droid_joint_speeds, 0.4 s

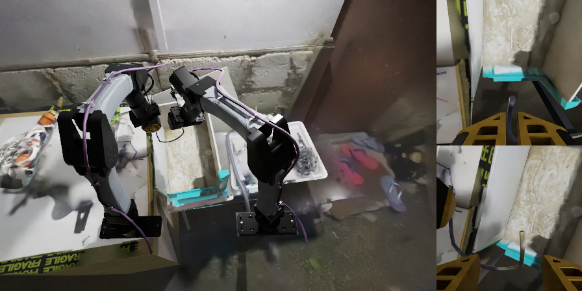R joints 38 104 92 -55 -11 18, 315 58 169, 17 39 -91, 40 -87 -30, 44. L joints -7 106 90 -79 13 -22, 319 157 141, -10 -21 -97, 28 -94 18, 5. Camera -159 -44 855, 49 -3 -87, -4 -100 1

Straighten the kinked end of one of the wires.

[0.01, 0.04, -0.06, 0.11, 0.00, 0.01, 0.52, 0.00, 0.00, -0.01, 0.00, 0.00, 0.00, 1.00]
